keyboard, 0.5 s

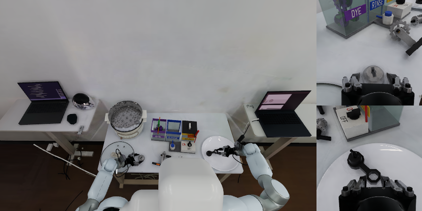R 479 1290 563, -55 77 32, 50 0 86, 34. L -162 1323 523, 64 64 43, 55 1 -84, 68. Camera 1339, -1 77 64, 100 1 0

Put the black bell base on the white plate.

R> d7 f22 w3 z13 L> d1 w1
